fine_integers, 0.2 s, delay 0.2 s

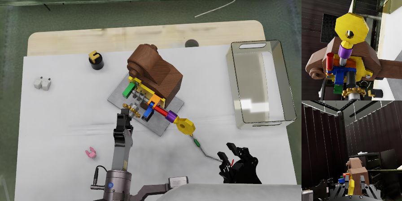R 225 -106 267, 68 54 49, 67 -73 -13, 23. L 332 117 198, 99 -12 -10, -12 -17 -98, 24. Camera 112 64 964, 32 -1 -95, -3 -100 0
22501,-10614,26658,-12636,-3351,-20573,2320,33153,11719,19822,-13678,12845,-13636,2371

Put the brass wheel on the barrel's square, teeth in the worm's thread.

22501,-10595,26657,-12632,-3355,-20572,2436,33517,11496,19843,-13646,12834,-13621,0
